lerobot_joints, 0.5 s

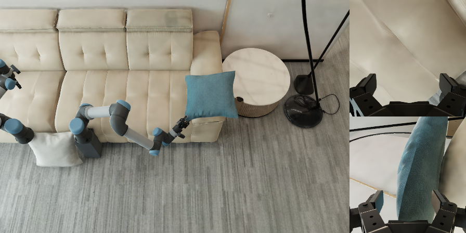R joints -285 -32 75 -85 43 -68, 93 -1143 536, 58 -68 46, 15 -46 -87, 66. L joints -204 -117 116 -89 -90 18, 326 254 680, 0 1 -100, -67 -74 0, 85. Camera -966 -1030 2673, 45 0 -89, 0 -100 0
{"right_j1.pos": -284.6, "right_j2.pos": -31.9, "right_j3.pos": 74.9, "right_j4.pos": -84.8, "right_j5.pos": 43.3, "right_j6.pos": -67.7, "right_grip.pos": 77, "left_j1.pos": -204.3, "left_j2.pos": -117.2, "left_j3.pos": 116.4, "left_j4.pos": -88.8, "left_j5.pos": -89.6, "left_j6.pos": 18.1, "left_grip.pos": 100}

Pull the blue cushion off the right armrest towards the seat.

{"right_j1.pos": -283.8, "right_j2.pos": -31.4, "right_j3.pos": 73.3, "right_j4.pos": -83.1, "right_j5.pos": 43.8, "right_j6.pos": -68.5, "right_grip.pos": 30, "left_j1.pos": -204.3, "left_j2.pos": -117.2, "left_j3.pos": 116.4, "left_j4.pos": -88.8, "left_j5.pos": -89.6, "left_j6.pos": 18.1, "left_grip.pos": 100}
